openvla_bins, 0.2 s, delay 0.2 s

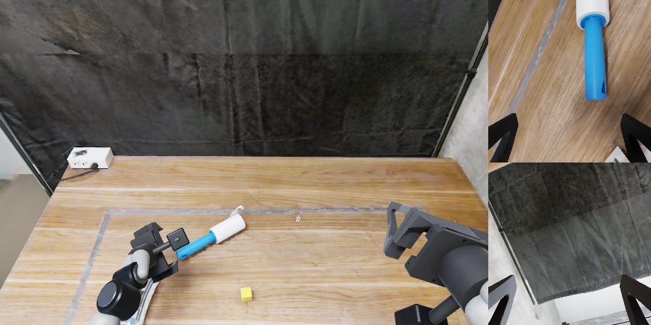R 238 77 449, 0 -40 92, -94 -32 -14, 89. L -205 223 900, 25 1 97, 46 88 -13, 89. Camera 903, 0 -71 -70

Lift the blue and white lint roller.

128 128 128 128 128 128 252 135 133 129 126 128 128 252
